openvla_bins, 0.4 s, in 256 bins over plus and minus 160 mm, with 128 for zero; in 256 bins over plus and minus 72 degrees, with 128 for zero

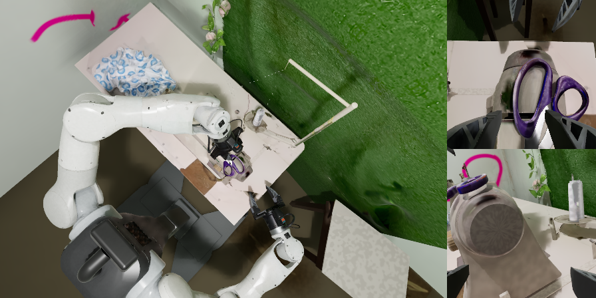R 154 187 972, -42 -84 34, 89 -31 35, 80. L 40 20 873, 31 49 81, -70 69 -15, 36. Camera 1133, 1 -19 -98

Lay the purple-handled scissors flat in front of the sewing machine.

128 128 128 128 128 128 255 136 134 146 136 138 127 75
